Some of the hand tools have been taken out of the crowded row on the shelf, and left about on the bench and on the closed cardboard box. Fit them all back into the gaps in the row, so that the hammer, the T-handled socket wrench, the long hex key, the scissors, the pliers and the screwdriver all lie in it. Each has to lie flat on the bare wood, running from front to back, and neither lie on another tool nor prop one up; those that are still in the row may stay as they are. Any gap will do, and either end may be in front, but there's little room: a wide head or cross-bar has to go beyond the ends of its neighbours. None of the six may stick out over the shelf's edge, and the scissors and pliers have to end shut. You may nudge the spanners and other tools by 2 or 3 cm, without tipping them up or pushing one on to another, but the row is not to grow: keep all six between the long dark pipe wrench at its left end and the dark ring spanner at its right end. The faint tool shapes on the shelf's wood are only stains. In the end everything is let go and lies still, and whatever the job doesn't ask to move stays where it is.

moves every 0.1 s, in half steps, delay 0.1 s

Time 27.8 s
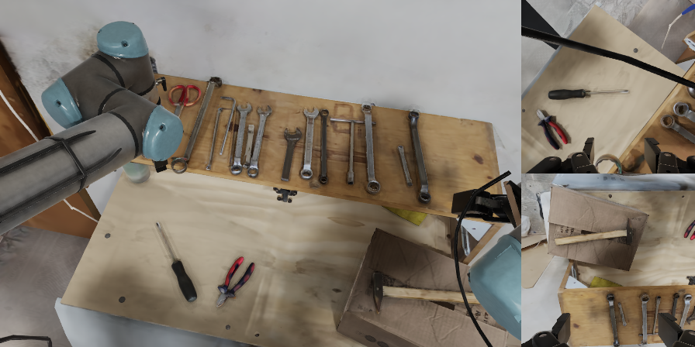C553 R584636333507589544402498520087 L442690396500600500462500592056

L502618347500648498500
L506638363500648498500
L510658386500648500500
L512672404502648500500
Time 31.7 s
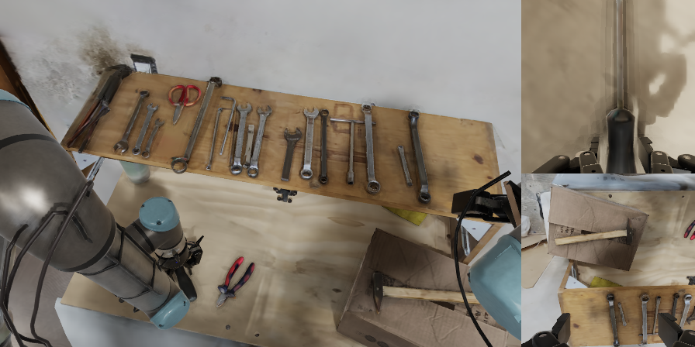C553 R584636333507589544402498520087 L447769366500600500587500549037

L500500500500500500470
L500500500500500500473
L500500500500500500473
L500488500500500500473
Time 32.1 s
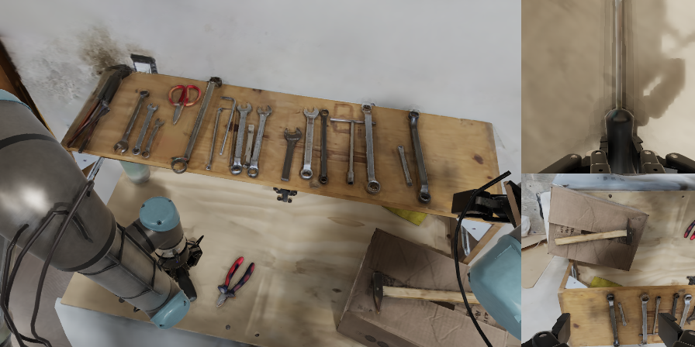C553 R584636333507589544402498520087 L448769366500600500587500549027

L500478500
L498448500
L496422502
L483384508500498500490
L471352513500494500490
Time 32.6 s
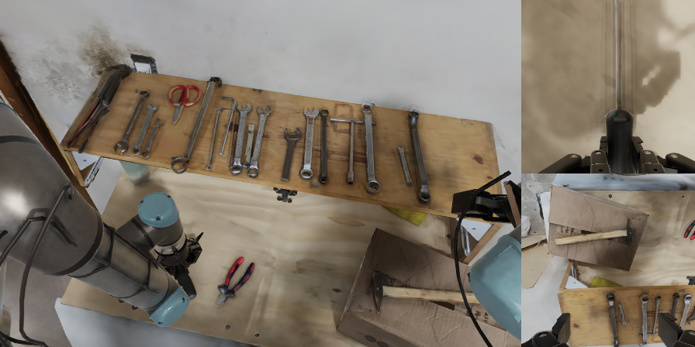C553 R584636333507589544402498520087 L448764366500600500587500549027

L458324521500478500490
L449304528502464500490
L443292532502438500490
L437286533502416500490
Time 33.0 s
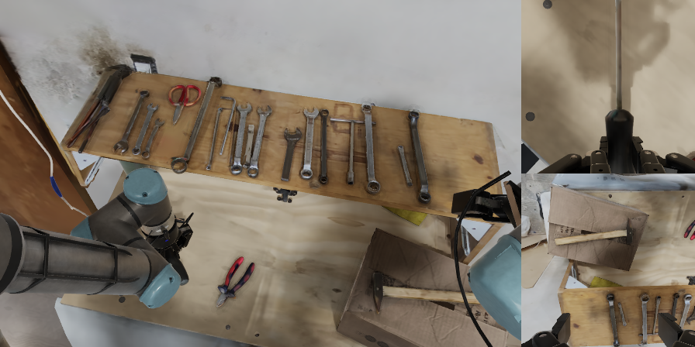C553 R584636333507589544402498520087 L443744368500600500583500556027

L435284535500394500490
L434282537500378500490
L431288553500366500490
L431294570500360500490
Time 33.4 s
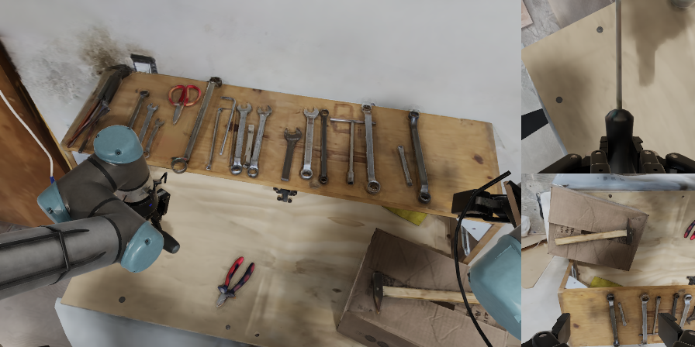C553 R584636333507589544402498520087 L436719373500600500554500584027

L430316602500358500490
L429338628500358500490
L432374660500356500490
L435408682500356500490
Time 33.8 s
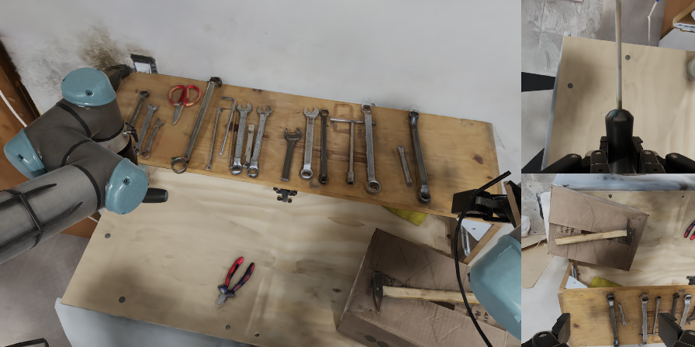C553 R584636333507589544402498520087 L427694386500600500490500599027

L441442701500356500490
L444466711500356500490
L448484717500360500490
L449494721500362500490
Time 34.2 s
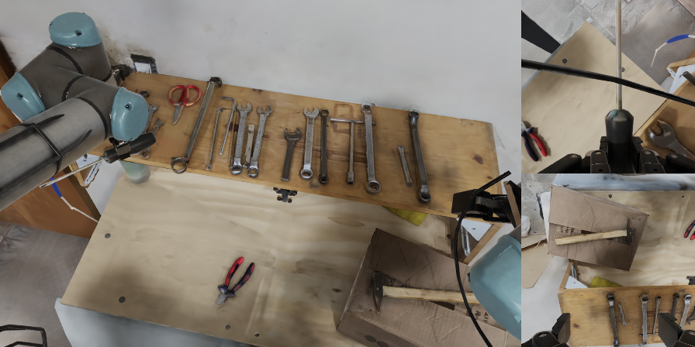C553 R584636333507589544402498520087 L421688407500600500441500581027

L451498722500378500490
L451500722500392500490
L454502710500416500490
L456502698500438500490
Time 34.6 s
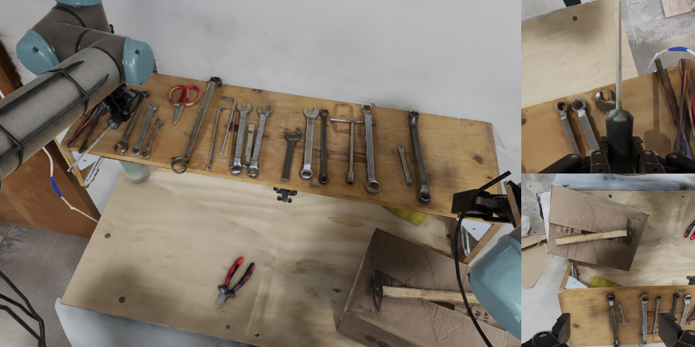C553 R584636333507589544402498520087 L415687434500600500408500540027

L461504669500460500490
L467504644500476500490
L475502607500488500490
L482502580500494500490
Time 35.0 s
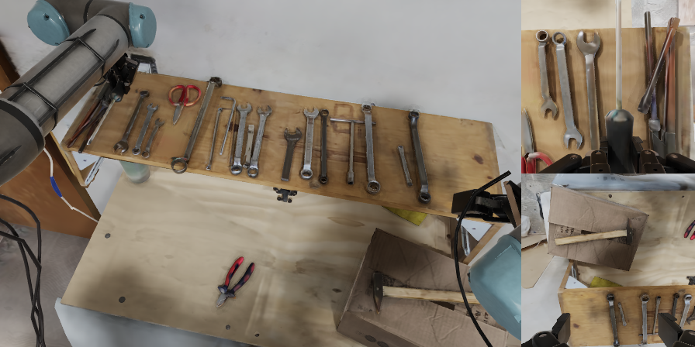C553 R584636333507589544402498520087 L411687456500600500402500520027

L487502550
L493502529
L495500515
L497500506
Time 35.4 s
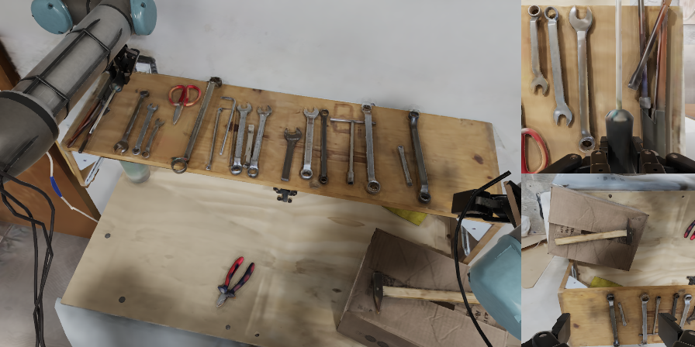C553 R584636333507589544402498520087 L409687463500600500402500519027

hold
hold
hold
hold
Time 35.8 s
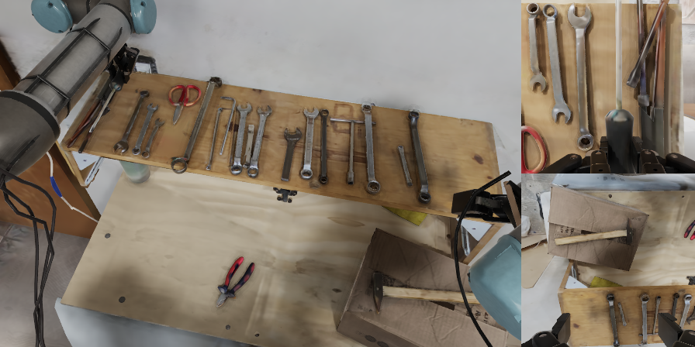C553 R584636333507589544402498520087 L409687464500600500402500519027

hold
L500504500
L500510500
L500524502
L500536504
L500550504
L498560504
L498560502
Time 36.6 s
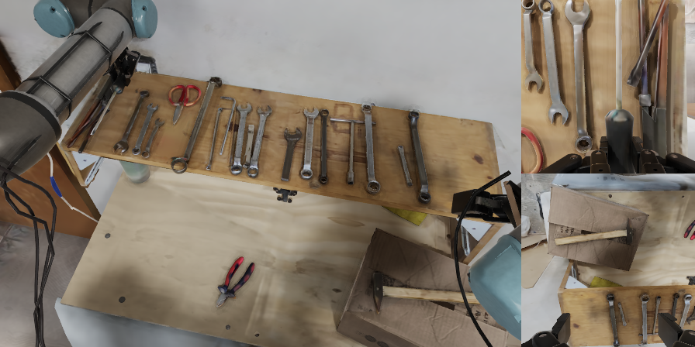C553 R584636333507589544402498520087 L409692464500600500402500519027

L500558500
L500546500
L500536500
L500524500
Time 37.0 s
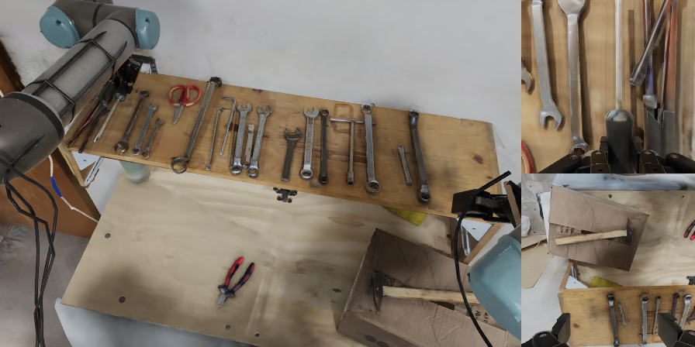C553 R584636333507589544402498520087 L409698464500600500402500519027

L500516500
L500510500500500500514
L500506500500500500510
L500504500500500500510
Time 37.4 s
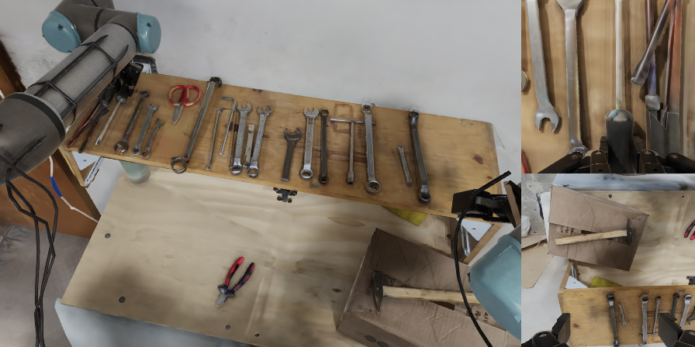C553 R584636333507589544402498520087 L409700465500600500402500519027

L500502500500500500510
L500500500500500500508
hold
hold
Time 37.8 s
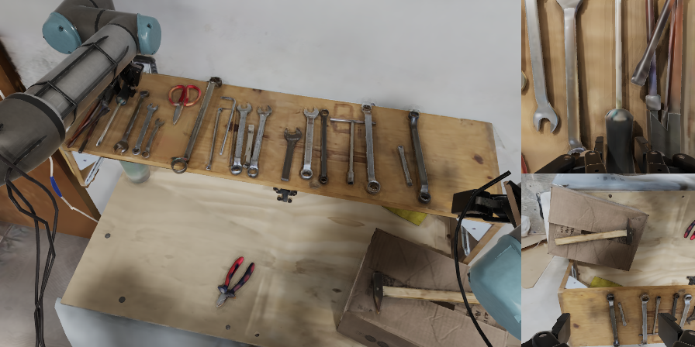C553 R584636333507589544402498520087 L409700465500600500402500519037

hold
R498510500500500500465 L500488498
R496520500500498500465 L500478498
R488548503498490496465 L500450498
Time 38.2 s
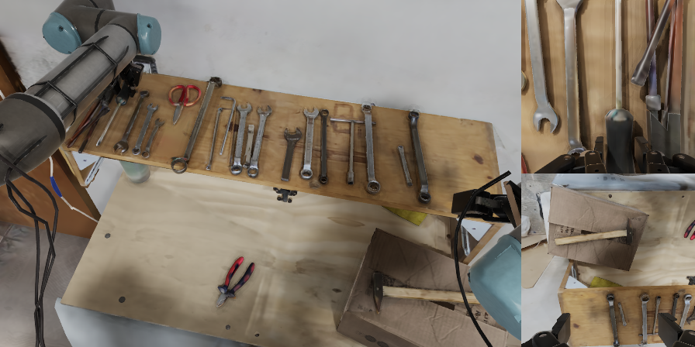C553 R583636333507589544402498520087 L409700464500600499402500519037

R482574504493482493490 L500422500
R477608506484456482475 L500388482502500500523
R471634507475432472490 L498364466502500500523
R469650509466406465500 L496366422502500500523
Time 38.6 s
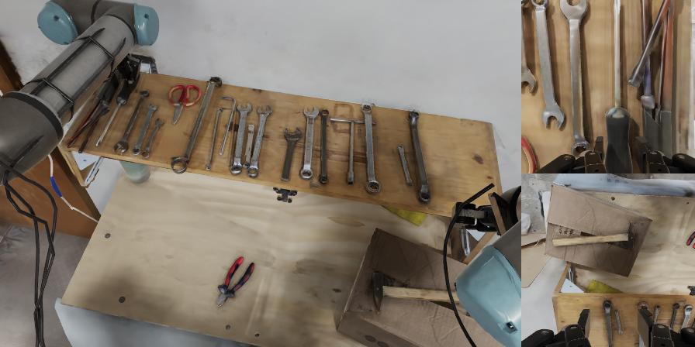C553 R582644333507590542401501512052 L409693464500600499402500519037

R467658510462386462500 L494374386502500500523
R467660512458374464500 L492396346502500500512
R467660512456366466500 L491416316
R469660513457362472500 L489430298
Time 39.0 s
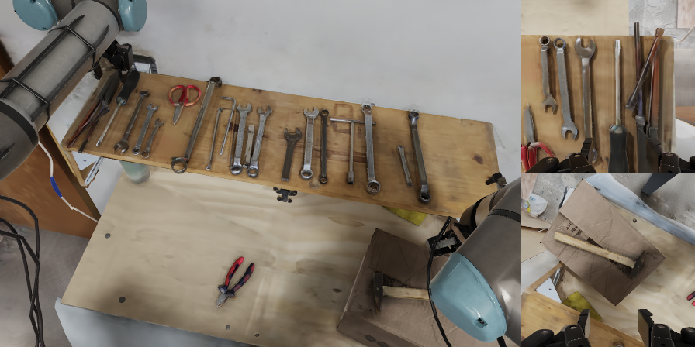C553 R578665335504596528409516461052 L408676449500600500402500519059

R469662513457358476500 L488436290
R469664513460358482500 L488440286
R469666513461358488500 L487442284
R469666515467376493500 L487440284
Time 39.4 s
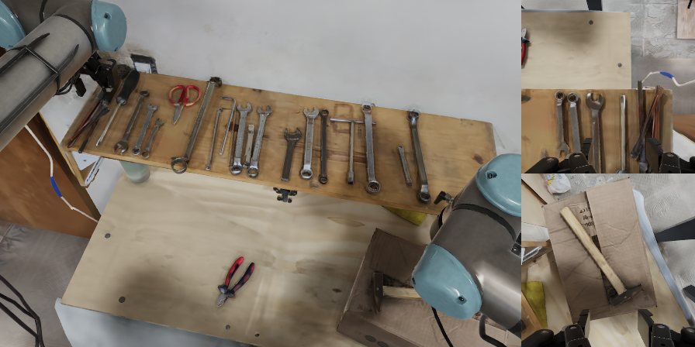C553 R574684337502599513449512415052 L406669424500600500402500519060

R469666515472396497500 L487440284
R473648515480428500500 L487440296
R475632513488454499500 L488442310500502500500
R481602510492474501500 L489448338
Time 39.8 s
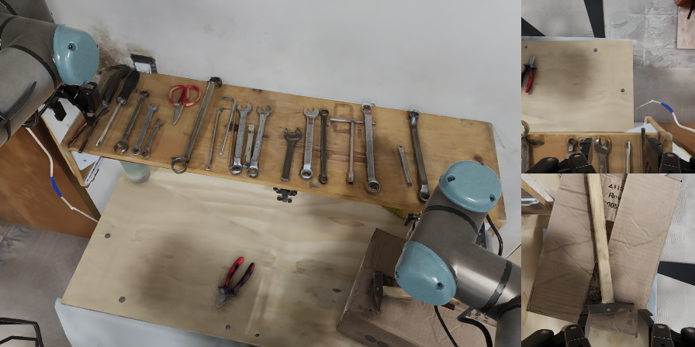C553 R571701338500600503484502401052 L405662402500600500402500519060

R487576507496488500500 L490452362
R492548505498494500500 L491462396
R494530503 L494470424
R498516500 L497480450
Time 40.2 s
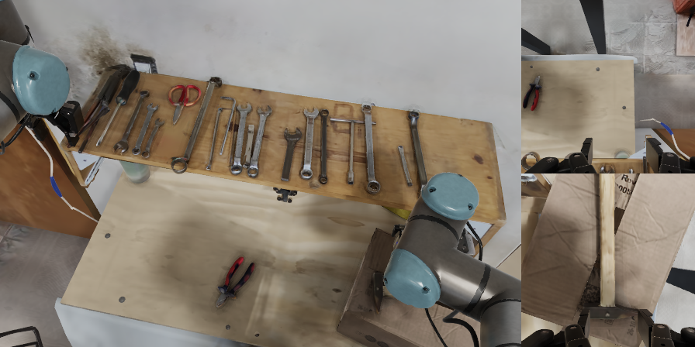C553 R569711340500600500491500400052 L404656384500600500402500519060

R498508500 L499488470
R500504498 L500494484
L499496492
L500498496
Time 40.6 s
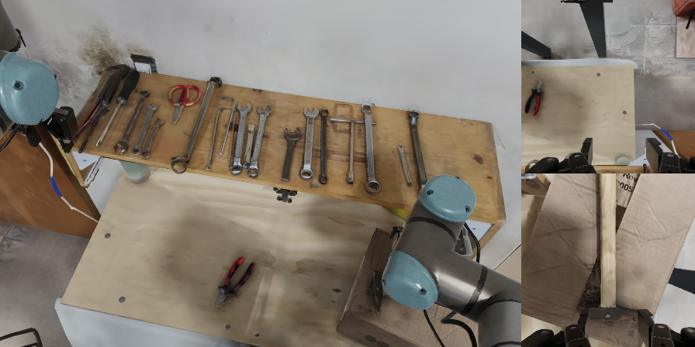C553 R569712340500600500492500400052 L403655380500600500402500519060

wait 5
R502502502
R506504501
R514510503
R523518504
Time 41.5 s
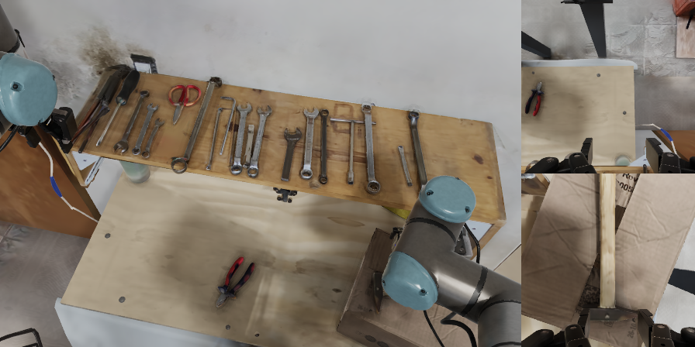C553 R569713339500600500492500400052 L403654379500600500402500519060

R532530503
R539540504
R537554504
R530562503
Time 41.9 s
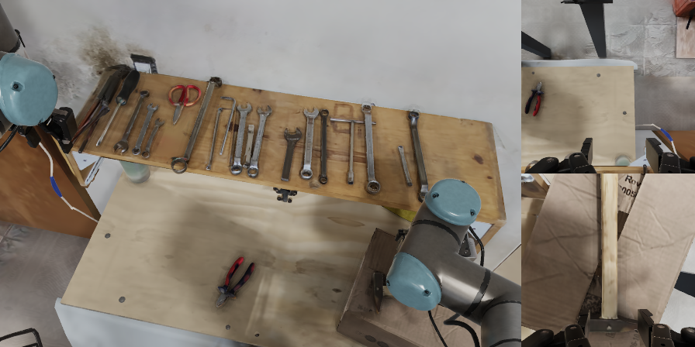C553 R573716340500600500492500400052 L403655380500600500402500519060

R520566502
R512568501
R506560499
R502554500
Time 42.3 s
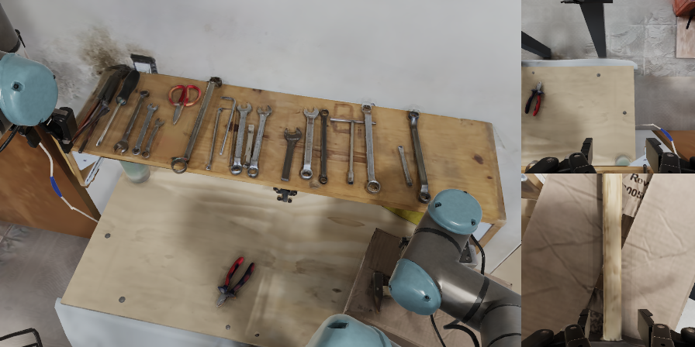C553 R576723340500600500492500400052 L403655380500600500402500519060

R500542500
R500530500
R500520500
R500512500
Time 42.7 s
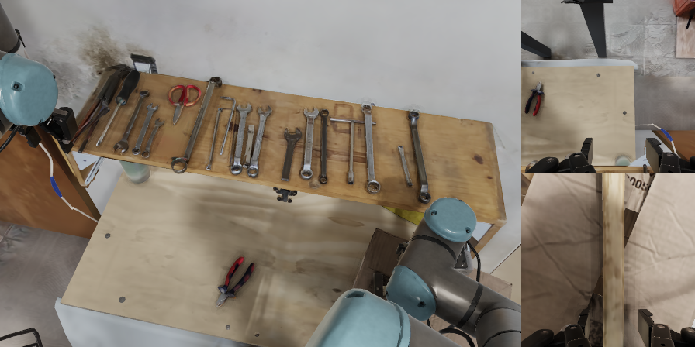C553 R576729340500600500492500400052 L403655380500600500402500519060

R500508500500500500460
R500504500500500500460
R500504500500500500460
hold
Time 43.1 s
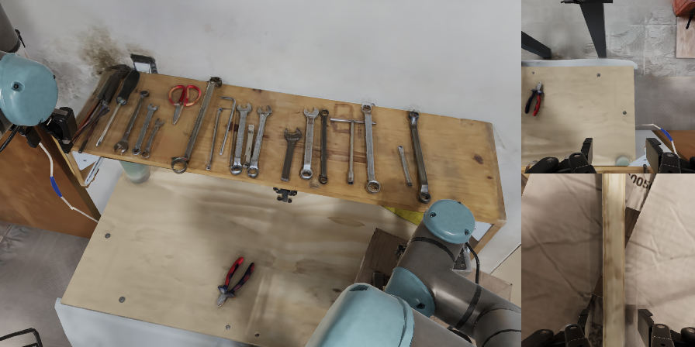C553 R576730340500600500492500400042 L403655380500600500402500519060

R500500500500500500460
R500500500500500500473
R500500500500500500477
R500500500500500500477
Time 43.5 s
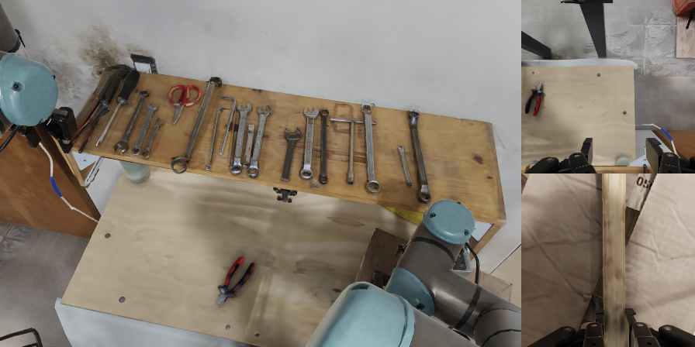C553 R576730340500600500492500400023 L403655380500600500402500519060

R500490500500500500477
R500480500
R496452502
R493426507
R468400525500502500490
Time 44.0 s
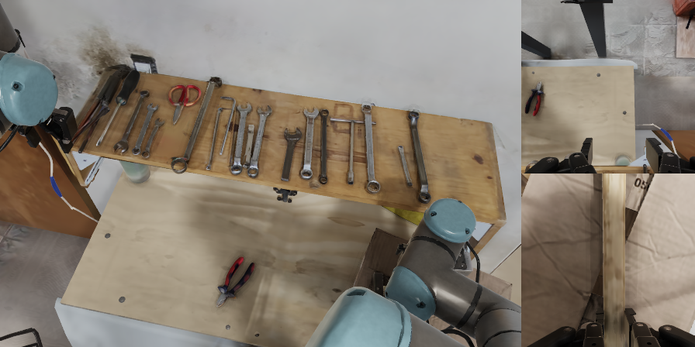C553 R576728340500600500492500400023 L403655380500600500402500519060

R444380544500504500490
R417370569500518498490
R395364589500530498490
R383368611502552498490
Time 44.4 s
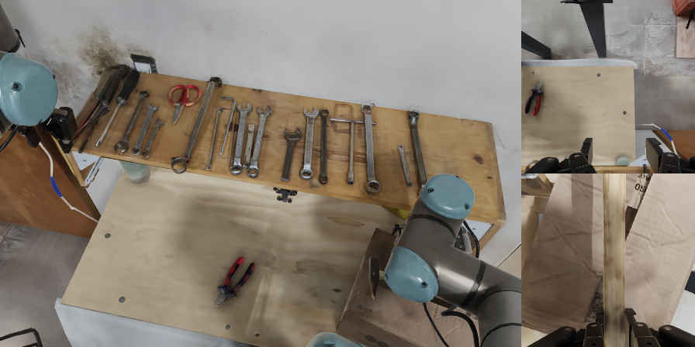C553 R569713346500600500488500401023 L403654380500600500402500519060

R374374626502568500490
R374388644502586500490
R375400654500596500490
R379414668500604500490
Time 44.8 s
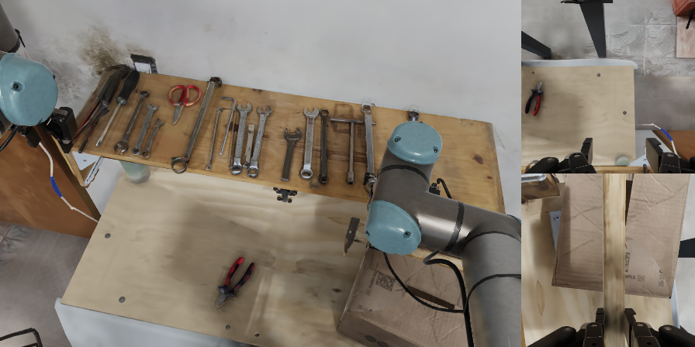C553 R556700359500600500464500407023 L403654380500600500402500519060

R382426677500608500490
R389442687500610500490
R393454692500612500490
R400468698500612500490
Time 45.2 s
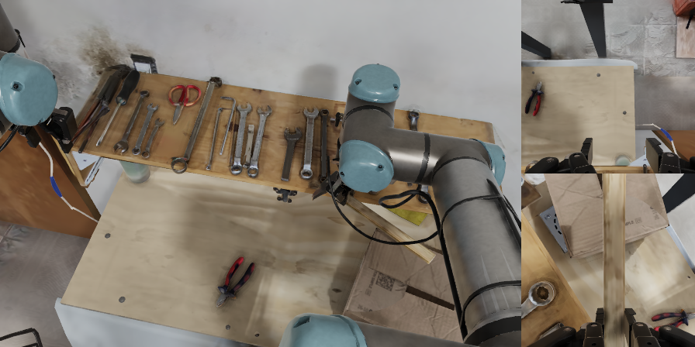C553 R541690383500600500423500436023 L403654380500600500402500519060

R404478701502612500490
R411486704502612500490
R413494706502610500490
R417498708500600500490
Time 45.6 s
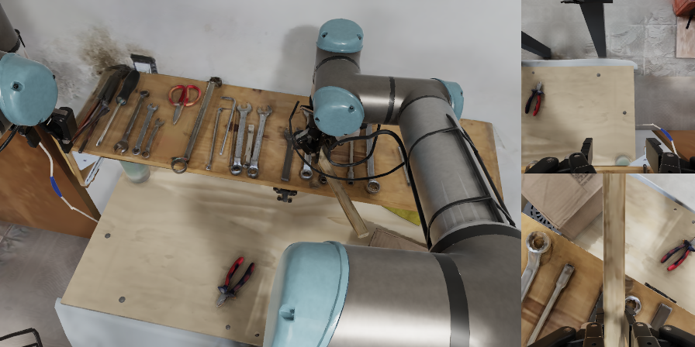C553 R530688408500600500402500478023 L403654380500600500402500519060

R419500708500590500490
R424502695500568500490
R429502682500552500490
R438502653500532500490
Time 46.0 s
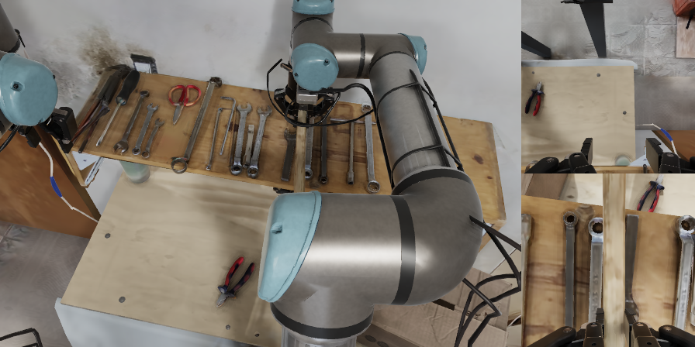C553 R521688432500600500401500513023 L403654380500600500402500519060

R447502630500520500490
R460502597500510500490
R469500572
R479500544
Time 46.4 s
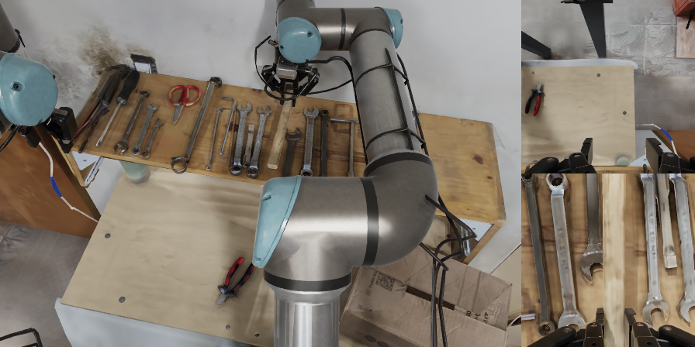C553 R516688446500600500402500520023 L403654380500600500402500519060

R487498526
R491498513
R495498507
R496498502
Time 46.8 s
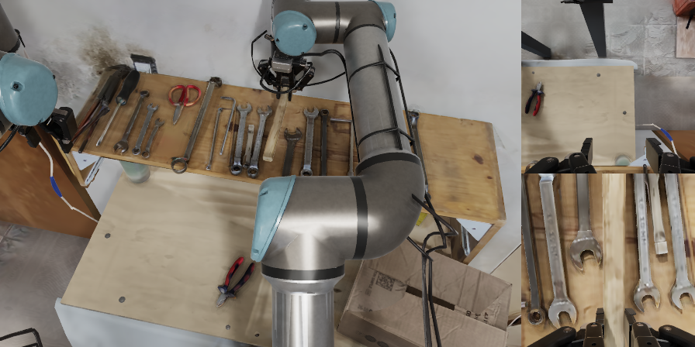C553 R514689450500600500402500521023 L403654380500600500402500519060

hold
hold
hold
hold
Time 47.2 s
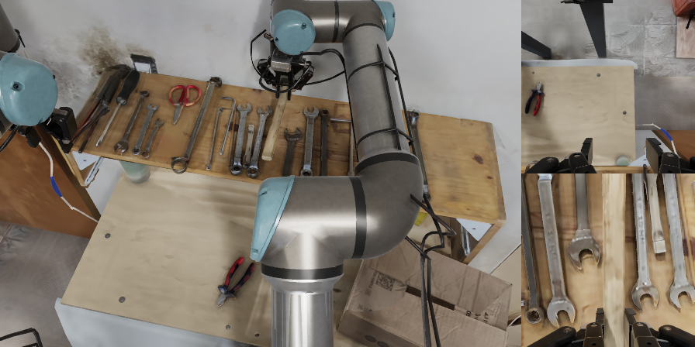C553 R513688451500600500402500521023 L403654380500600500402500519060

hold
R502504500
R502508500
R500520502
R500530502
R500544502
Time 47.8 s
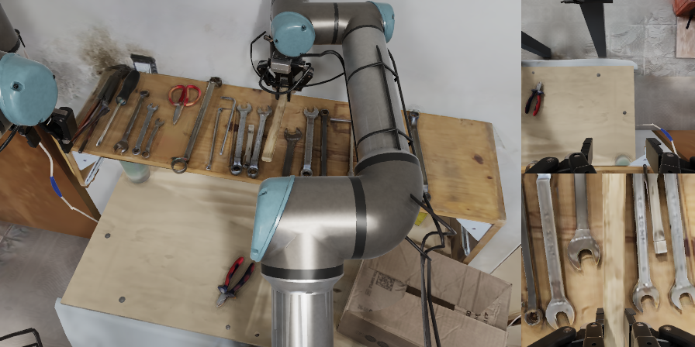C553 R513690451500600499402500521023 L403654380500600500402500519060

R500552502
R500552502
R500550502
R500540502
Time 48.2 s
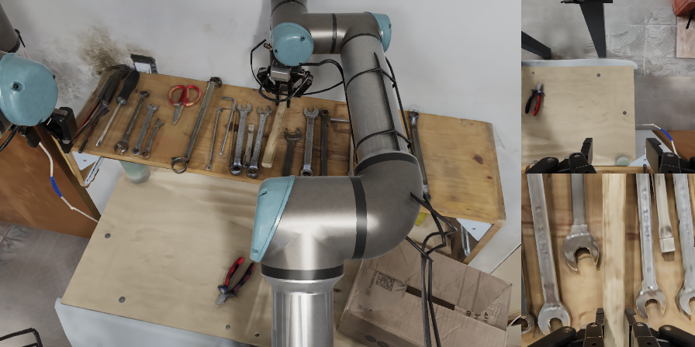C553 R513696451500600499402500521023 L403654380500600500402500519060

R500530500
R500518500
R500510500
R500504500502500500514
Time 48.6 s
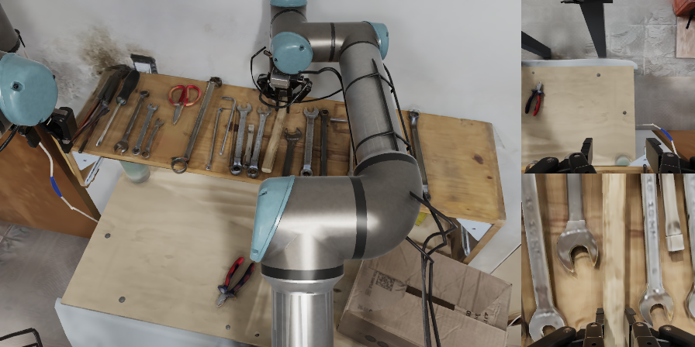C553 R513700451500600499402500521023 L403654380500600500402500519060

R500502500502500500510
R500500500502500500510
R500500502500500500510
R500498502500500500510
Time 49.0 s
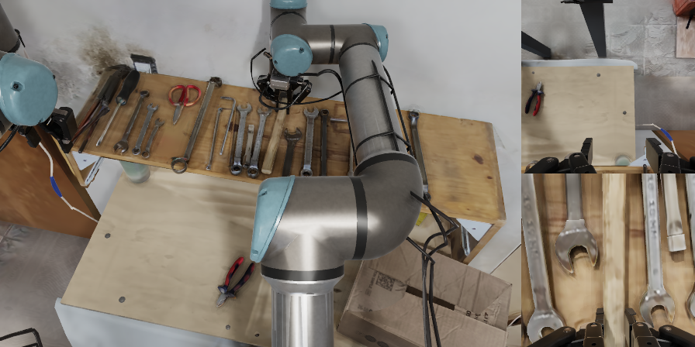C553 R513701451500600500402500521029 L403654380500600500402500519060

hold
hold
hold
R500504500
